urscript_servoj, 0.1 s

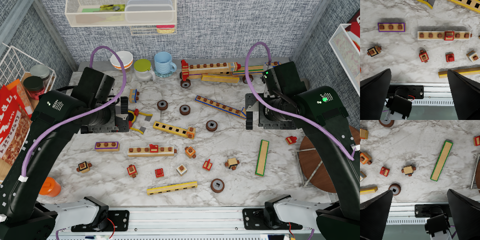R joints 21 72 92 -81 11 18, 232 -239 279, 52 -1 -85, -1 -100 0, 85. L joints -27 73 93 -81 -14 -24, 229 225 280, 53 1 -85, 2 -100 0, 85. Camera -117 3 859, 54 1 -84, -1 -100 -2
servoj([0.3619, 1.2635, 1.6144, -1.4053, 0.1945, 0.3225]) # right
rq_move(0) # right
servoj([-0.4708, 1.2717, 1.6174, -1.4187, -0.2492, -0.4229]) # left
rq_move(0) # left

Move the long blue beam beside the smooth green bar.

servoj([0.3318, 1.2816, 1.6027, -1.2660, 0.1914, 0.2647]) # right
servoj([-0.4371, 1.3085, 1.6111, -1.2811, -0.2548, -0.3454]) # left
